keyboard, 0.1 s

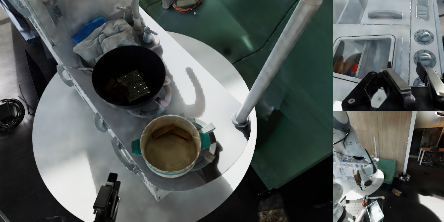R -147 676 138, 15 17 97, 1 -99 17, 52. Camera 805, -1 89 45, 100 1 0

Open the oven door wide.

> d2 f2 w8
